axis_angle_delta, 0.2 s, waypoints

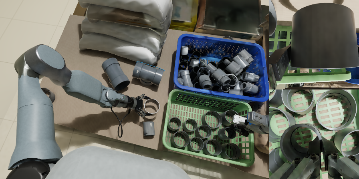R 327 -467 141, 4 21 -98, 98 -18 0, 5. L 383 -59 76, 14 -81 -57, 99 17 1, 88. Camera 107 -6 1026, 36 7 -93, 18 -98 0

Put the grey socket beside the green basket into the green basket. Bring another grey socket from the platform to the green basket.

right position: 0.0 0.3 -1.1; rotation: 0.19 0.98 0.04 0.5; gripper: 0.0
left position: -0.1 -0.1 -0.2; rotation: 0.97 0.25 0.00 2.3; gripper: 7.3
